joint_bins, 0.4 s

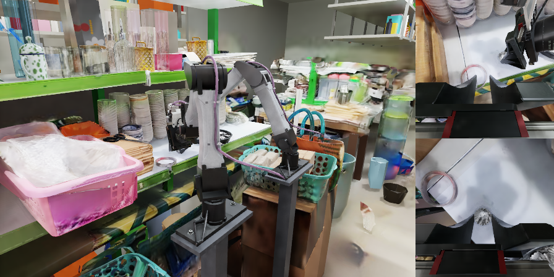R joints 9 118 75 -11 -27 -31, 461 -91 22, 44 54 -72, 76 -64 -1, 44. L joints -35 102 43 36 -17 -8, 398 7 67, 88 -25 -39, -27 -96 1, 32. Camera -403 723 434, 62 -72 -29, -76 -65 0

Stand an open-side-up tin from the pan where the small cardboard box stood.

128 129 129 126 127 127 117 128 128 128 128 128 128 93
